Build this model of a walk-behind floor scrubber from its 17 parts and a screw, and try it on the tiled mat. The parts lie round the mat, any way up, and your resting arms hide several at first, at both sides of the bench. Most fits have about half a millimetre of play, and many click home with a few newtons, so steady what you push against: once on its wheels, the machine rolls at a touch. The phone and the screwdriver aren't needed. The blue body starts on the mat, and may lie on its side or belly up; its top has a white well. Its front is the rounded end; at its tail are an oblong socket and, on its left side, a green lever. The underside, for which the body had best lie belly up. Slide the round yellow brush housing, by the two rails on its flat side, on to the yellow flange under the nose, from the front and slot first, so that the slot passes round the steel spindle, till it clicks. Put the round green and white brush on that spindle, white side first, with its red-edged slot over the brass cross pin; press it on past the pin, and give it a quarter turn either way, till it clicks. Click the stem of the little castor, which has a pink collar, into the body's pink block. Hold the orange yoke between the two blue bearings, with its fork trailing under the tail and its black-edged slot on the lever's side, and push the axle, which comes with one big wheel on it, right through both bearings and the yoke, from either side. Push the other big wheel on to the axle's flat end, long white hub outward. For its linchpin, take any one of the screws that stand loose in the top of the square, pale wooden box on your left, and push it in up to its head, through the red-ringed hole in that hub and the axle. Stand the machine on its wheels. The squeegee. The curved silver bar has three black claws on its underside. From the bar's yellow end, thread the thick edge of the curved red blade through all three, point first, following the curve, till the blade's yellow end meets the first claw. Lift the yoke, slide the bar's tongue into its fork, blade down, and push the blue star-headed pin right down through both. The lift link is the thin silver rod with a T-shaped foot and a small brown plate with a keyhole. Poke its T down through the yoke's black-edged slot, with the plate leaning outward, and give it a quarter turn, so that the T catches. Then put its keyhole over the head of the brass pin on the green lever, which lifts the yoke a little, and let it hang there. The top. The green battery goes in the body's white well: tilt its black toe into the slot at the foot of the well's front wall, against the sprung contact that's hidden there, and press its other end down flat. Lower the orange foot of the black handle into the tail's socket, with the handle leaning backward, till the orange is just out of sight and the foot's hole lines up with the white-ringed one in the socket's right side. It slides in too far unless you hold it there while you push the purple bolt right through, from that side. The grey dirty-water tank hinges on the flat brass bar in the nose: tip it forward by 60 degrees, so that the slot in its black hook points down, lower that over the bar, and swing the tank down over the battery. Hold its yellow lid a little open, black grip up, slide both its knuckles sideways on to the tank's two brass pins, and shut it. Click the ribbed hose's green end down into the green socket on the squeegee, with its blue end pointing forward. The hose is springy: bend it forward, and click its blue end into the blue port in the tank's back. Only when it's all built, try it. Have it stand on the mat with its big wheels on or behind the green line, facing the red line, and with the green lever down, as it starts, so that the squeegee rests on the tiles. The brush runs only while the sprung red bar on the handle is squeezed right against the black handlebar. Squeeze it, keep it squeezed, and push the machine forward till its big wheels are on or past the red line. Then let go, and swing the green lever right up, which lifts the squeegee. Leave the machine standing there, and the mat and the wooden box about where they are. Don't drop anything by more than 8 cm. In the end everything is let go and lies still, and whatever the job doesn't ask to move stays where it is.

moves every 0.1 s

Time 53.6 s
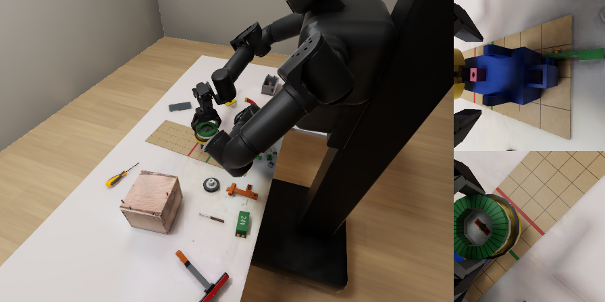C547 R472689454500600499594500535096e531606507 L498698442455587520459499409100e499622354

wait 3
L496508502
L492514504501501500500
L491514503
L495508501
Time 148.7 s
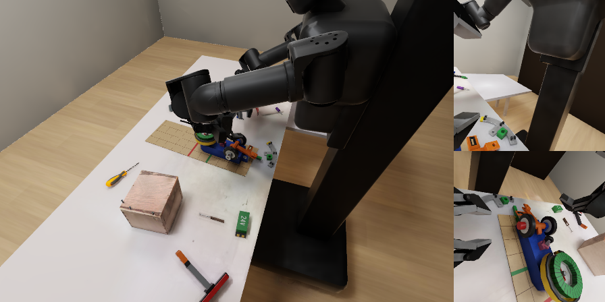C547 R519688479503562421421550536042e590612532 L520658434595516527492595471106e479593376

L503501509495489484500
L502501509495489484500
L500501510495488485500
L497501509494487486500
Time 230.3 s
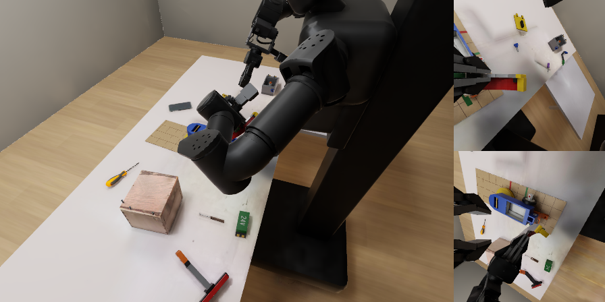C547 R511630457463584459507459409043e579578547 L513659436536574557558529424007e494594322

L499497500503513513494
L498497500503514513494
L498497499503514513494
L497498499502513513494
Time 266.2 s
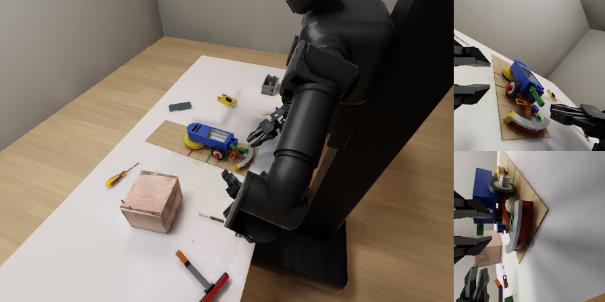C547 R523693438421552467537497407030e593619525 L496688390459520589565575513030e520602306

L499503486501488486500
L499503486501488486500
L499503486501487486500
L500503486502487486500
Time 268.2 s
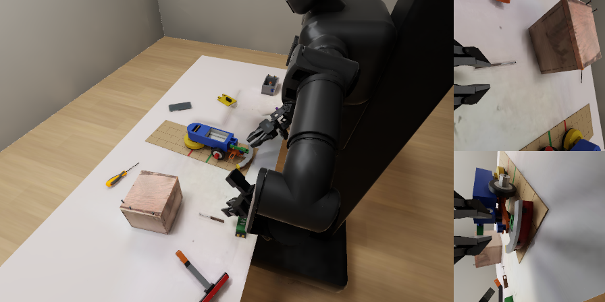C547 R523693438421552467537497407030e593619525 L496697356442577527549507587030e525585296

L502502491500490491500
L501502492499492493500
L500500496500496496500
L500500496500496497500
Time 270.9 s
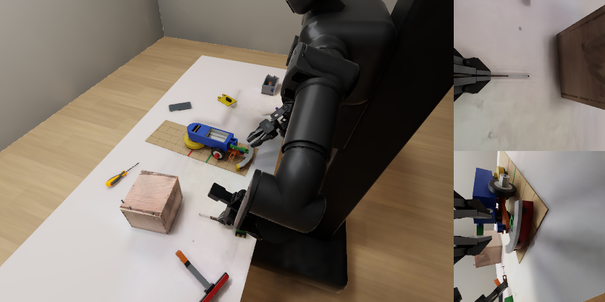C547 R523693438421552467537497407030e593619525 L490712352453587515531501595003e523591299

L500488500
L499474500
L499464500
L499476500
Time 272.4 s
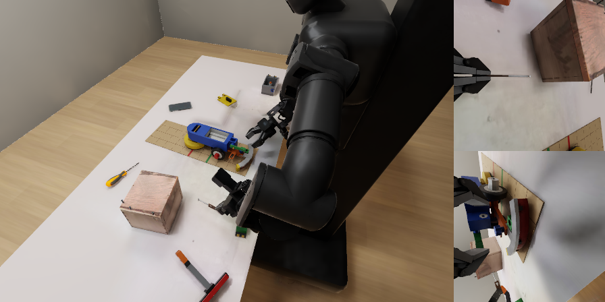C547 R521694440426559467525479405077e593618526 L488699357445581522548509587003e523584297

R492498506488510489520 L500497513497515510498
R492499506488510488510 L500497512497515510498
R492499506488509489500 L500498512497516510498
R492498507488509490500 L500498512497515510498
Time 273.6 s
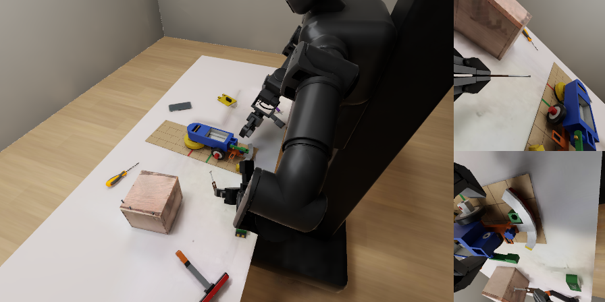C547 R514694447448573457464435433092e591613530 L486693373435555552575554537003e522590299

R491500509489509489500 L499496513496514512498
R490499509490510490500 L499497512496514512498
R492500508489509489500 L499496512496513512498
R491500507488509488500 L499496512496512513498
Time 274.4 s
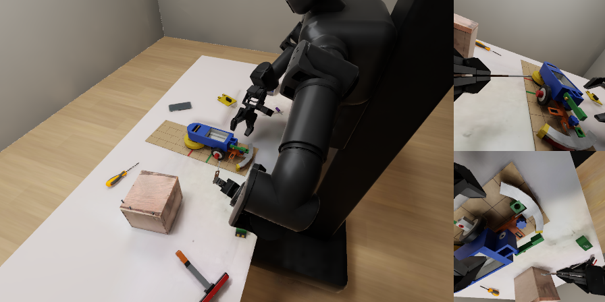C547 R509694452460572443427438472092e589612532 L486689383440537571555584503003e521594301

R491500506489509489500 L500496512496512514498
R490500506489509489500 L500497512496512514498
R490499507488510489500 L501497512496512514498
R491499507488509489500 L501496512496512514498
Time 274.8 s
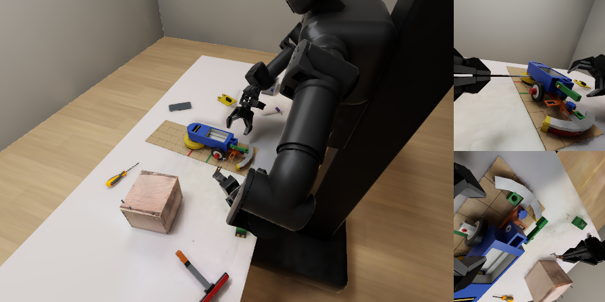C547 R507693454465568436414449493092e588613531 L486687389447529580535593489003e520596303

R492500507489509489500 L501496512496512514498
R491500506489510489500 L501496512496511514498
R492500505488509488500e500508493 L501497511497511514498e502506502
R492501506488509488500 L502497511497511514498e502507502
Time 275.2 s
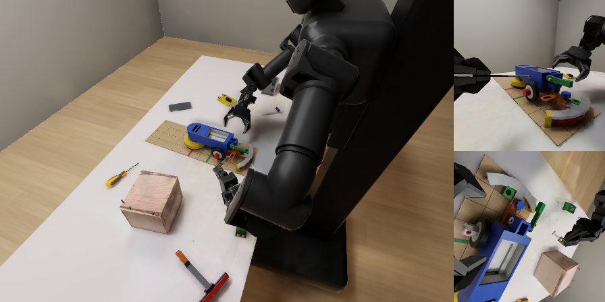C547 R504693456467562429407466513092e587615529 L486684394456522587511597480003e519597304

R491501506488510489500 L502498510497510514498
R492500506488510489500 L503497511497511515498
R493500506488509488500 L501496512497511515498
R492500506488509488500 L501496511497511515498
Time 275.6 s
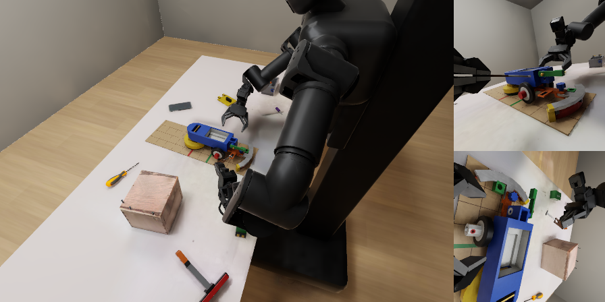C547 R501693459468555423406487530092e586618527 L487682398467517593485596477003e518599305

R491503506489510489500 L501496511498511515498
R493507506489510489500 L502497511498511515498
R496520503493506492500 L502497511498511515498
R497532501497503497500 L502498511498511515498
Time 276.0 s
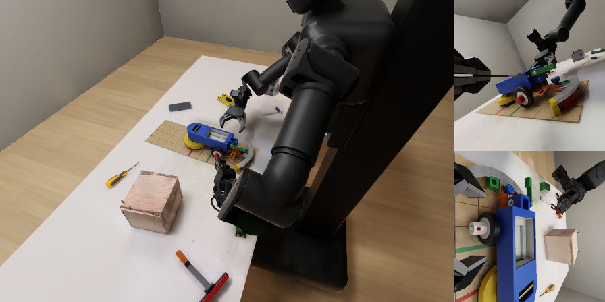C547 R499698461466549420409503541092e585621523 L488680403479513597460589479003e517601307

R498521500 L503498510498511515498
R499507500 L503497510498511514498
L503497510499511515498
R498499500 L503497511499511515498
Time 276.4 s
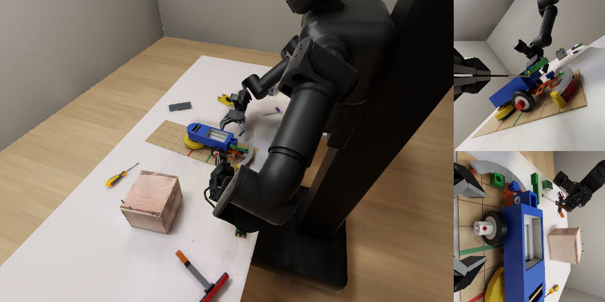C547 R499702461466549420409504542092e584624520 L490679407493512599438577486003e515602309

R498499500 L504498510499511515498
R498499500 L502497510499511515498
R498499500 L503498510499511515498
L503497510499511515498
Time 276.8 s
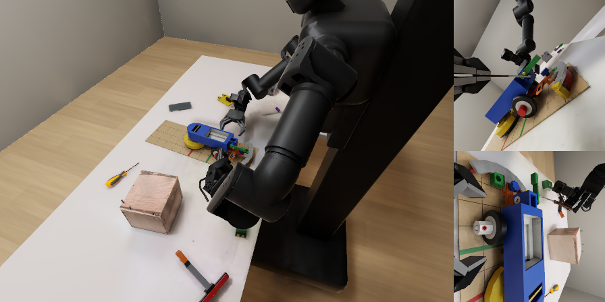C547 R499702461466549420409504542092e584624520 L492677412508514599421561498003e512603311

L503498509499512515498
L503499509500512515498
L504499509500512514498
L504499508500512514498
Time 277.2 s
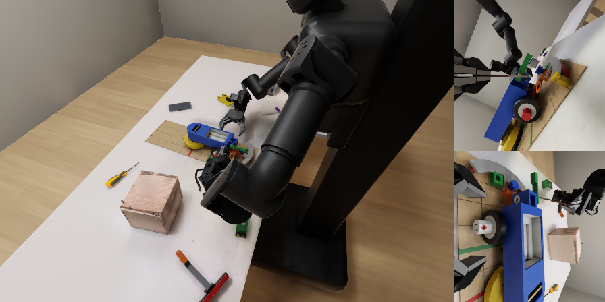C547 R499702461465549420409504542092e583624520 L495677415522517596410542513003e509604314

L503499508500513514498
L504499508500513514498
L503499508500512514498
L503499508500512514498
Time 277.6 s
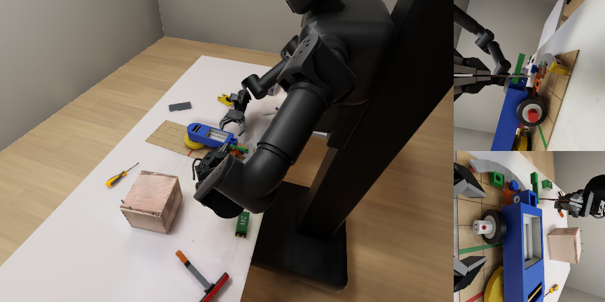C547 R499702461465549420409504542092e583624520 L497677418536524590408523531003e506604317

L504499509500512514498
L504500511500512514498
L502504511500507508498
L500506509e501509507
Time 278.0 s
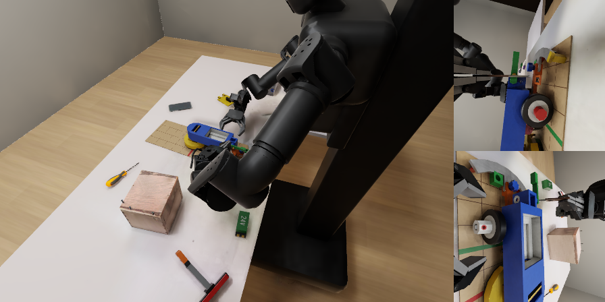C547 R499702461465549420409504542092e583624520 L498677422544530585410509543003e503605320

L500508506e503509504
L501507505
L502507505
L502507504
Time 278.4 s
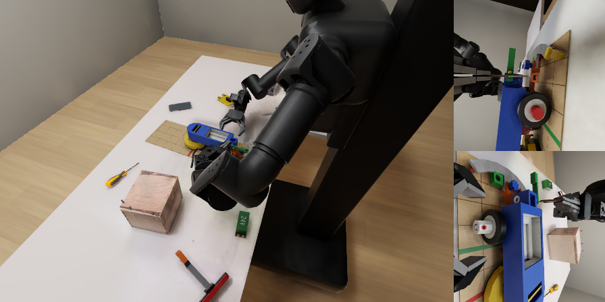C547 R499702461465549420409504542092e583624520 L498680424544530585410509543003e504608322

L502507505
L501505503
L501502501
hold
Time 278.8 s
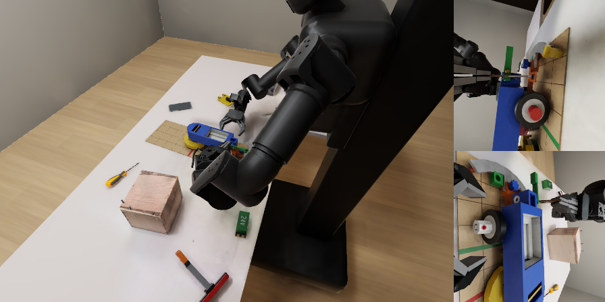C547 R499702461465549420409504542092e583624520 L499681425544530585410510543003e504609323

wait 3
R497505492
R494508487500499499500
R495508485
R497505493
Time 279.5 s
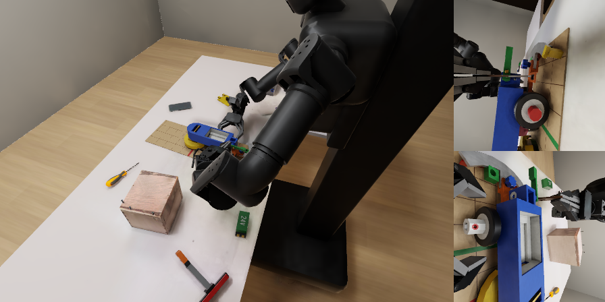C547 R497704457466548419409505541092e581626517 L499681425544530585410510543003e504609323

R499505495
R498506495
R498505493
R498503495
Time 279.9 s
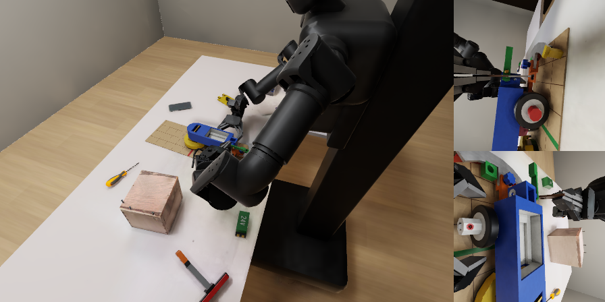C547 R496706454466549419409505541092e579627515 L499681425544530585410510543003e504609323

R499504495
R499505494
R499504493
R498503495
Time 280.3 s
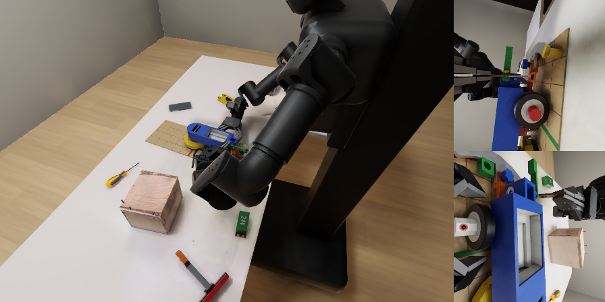C547 R495707452466549419409505541092e578628514 L499681425544530585410510543003e504609323

R499502498
hold
R501501500500500500460
R501501500500500500460
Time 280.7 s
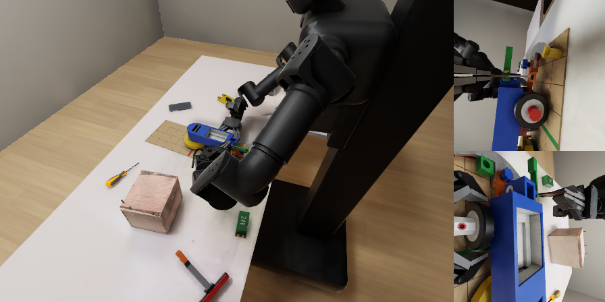C547 R495707452466548419409505541077e578628513 L499681425544530585410510543003e504609323

R501501500500500499460
R501501500500500499460
R501501500500500500460
R501501500500500500460
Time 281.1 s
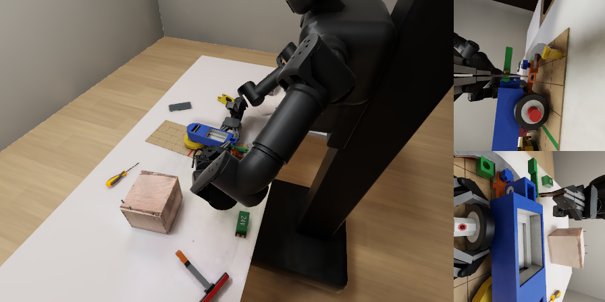C547 R495707452466548419409505541072e578628513 L499681425544530585410510543003e504609323

hold
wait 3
L499501500
L498502500
L498503500
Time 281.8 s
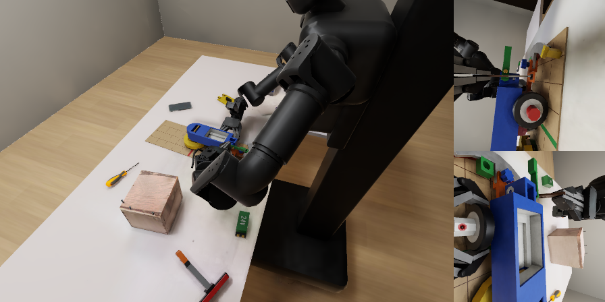C547 R495707452466548419409505541072e578629513 L498682425543530585410510543003e504609323

L499503500
L500503500
L500503500
L500503500
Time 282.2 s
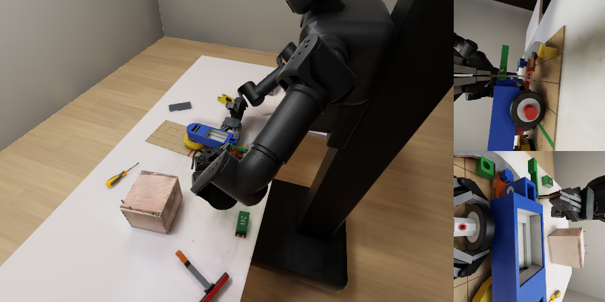C547 R495707452466548419409505541072e578629513 L498683425543530585410510543003e504610324

L500503500
hold
hold
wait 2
L500501500
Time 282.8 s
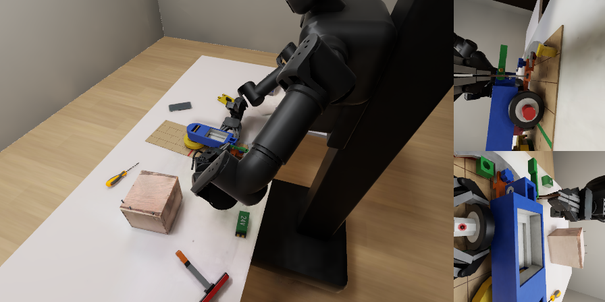C547 R495707452466548419409505541072e578629513 L498684425544530585410510543003e504611325

L500503500
L500504500
L500504500
L500503500
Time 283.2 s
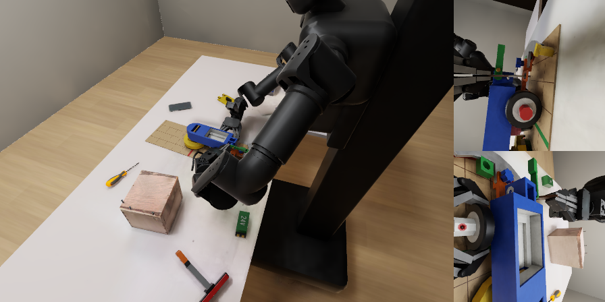C547 R495707452466548419409505541072e578629513 L498685425544530585410510543003e504611325

L500503500
L500502500
hold
hold
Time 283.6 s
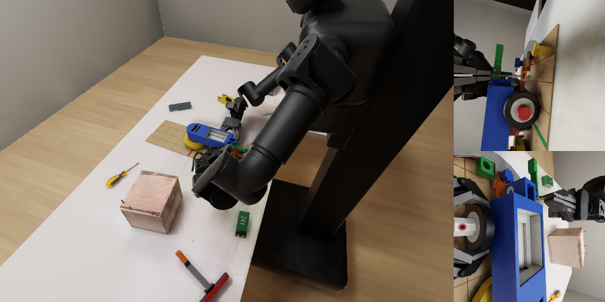C547 R495707452466548419409505541072e578629513 L498686425544530585410510543003e504612325

hold
L501500500500493500498
L501500499499486499498
L503500497498483498498
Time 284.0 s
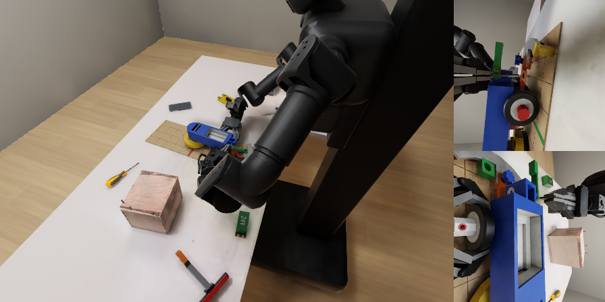C547 R494707452466548419409505541072e578629513 L498686425532530590405510530003e506611322

L503500497499483497498
L503500498498483497498
L503500499497483497498
L503499499498483497498
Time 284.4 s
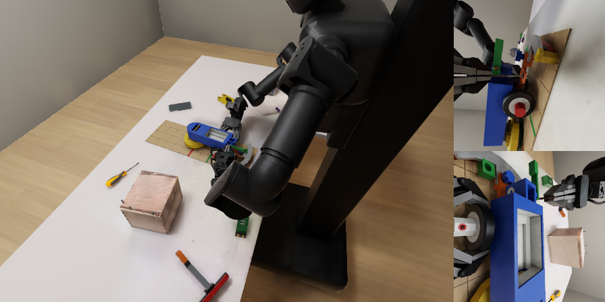C547 R494707452466548419409505541072e578629513 L498686425509533594401514504003e511608316

L503499499498483497498
L503500499498483496498
L503499499498483497498
L504500499498483497498
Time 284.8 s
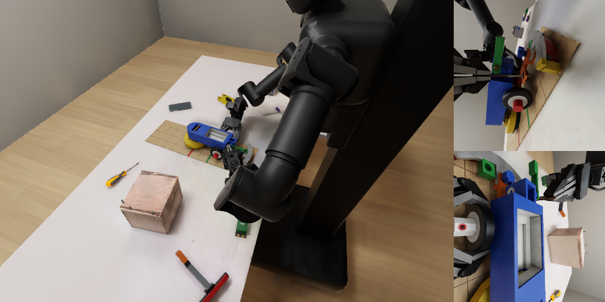C547 R494707452466548419409505541072e578629513 L499686424485535592404517478003e515608313

L504500499498483497498
L504500500498483497498
L504500500498484496498
L504500500499484496498
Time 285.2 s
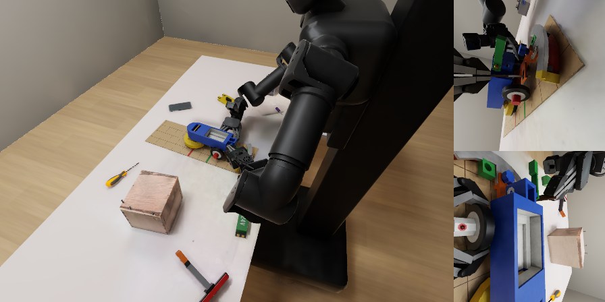C547 R494707452466548419409505541072e578629513 L499686424464539585413519454003e518610313

L504500500499483497498
L505499501499483497498
L505499502499484497498
L504499502499483497498
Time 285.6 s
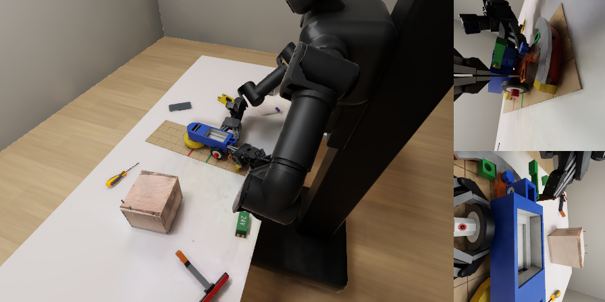C547 R494707452466548419409505541072e578629513 L499686423445543572429521433003e522615315

L504499502499483497498
L505499503499484497498
L504499503499483497498e518518511
L504498503500483497498e519518512
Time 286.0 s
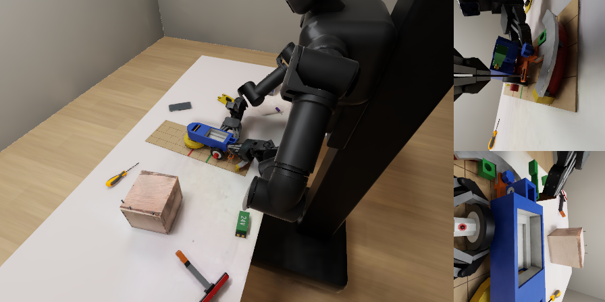C547 R494707452466548419409505541072e578629513 L500686424430546554449521416003e527622319

L504500501499483497498
L502500501500491498498
L502500502
hold
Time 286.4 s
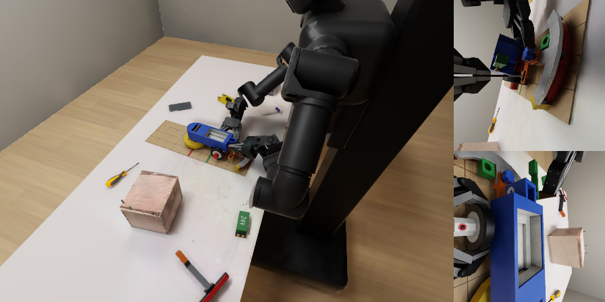C547 R494707452466548419409505541072e578629513 L501686424425548546459522411003e530626323

hold
L501499499500500502498
L502496499500500503498
L504496500500500503498
L504495501500500504498
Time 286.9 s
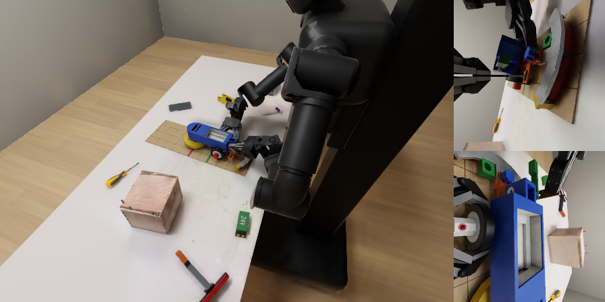C547 R494707452466548419409505541072e578629513 L501684424423544546458520411003e531626323

L504496500500500504498
L504495501500500504498
L504494501501499504498
L503494501501500504498
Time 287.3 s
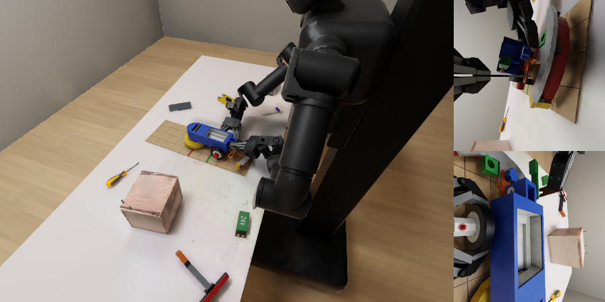C547 R494707452466548419409505541072e578629513 L503683424420539546458518411003e532627323

L502496501
L501498501
L501498501
L501498501
L501498501
L501498501
L501498501
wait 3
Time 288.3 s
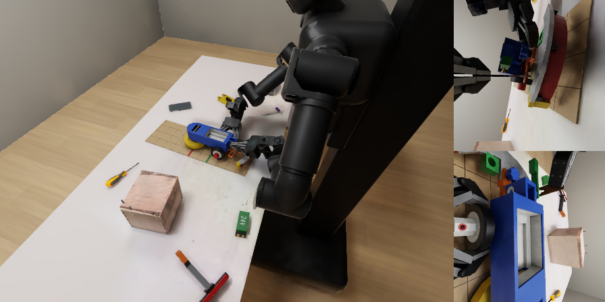C547 R494707452466548419409505541072e578629513 L503682424420538546457518411003e533627323

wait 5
L500500501499500500498
L501500502
L501500503498500500498
L500500503497500501498
